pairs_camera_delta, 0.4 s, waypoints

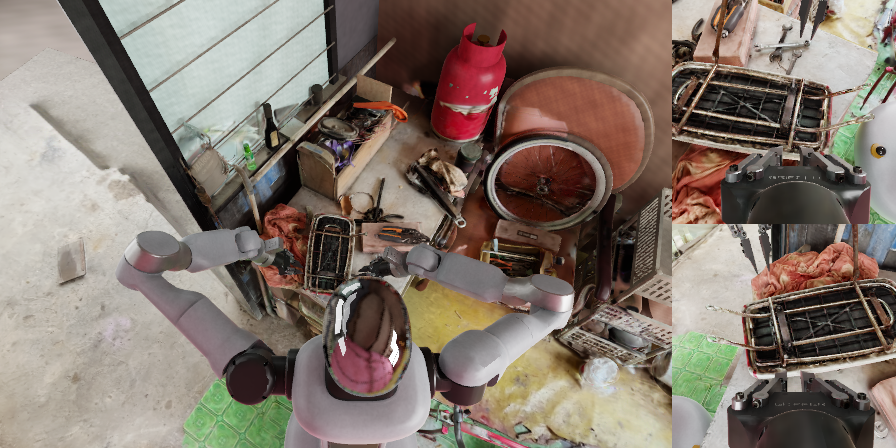R 84 177 1447, -61 21 77, 30 -83 47, 16. L -124 165 1449, 53 35 77, 8 88 -46, 20. Camera 1441, -1 -53 -84

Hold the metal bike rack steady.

R: position x=-32 y=-1 z=+26 rotation rx=+1.1 ry=-9.9 rz=-7.0 grip=-1 | L: position x=+15 y=+3 z=+22 rotation rx=-1.2 ry=+3.1 rz=+11.3 grip=-1
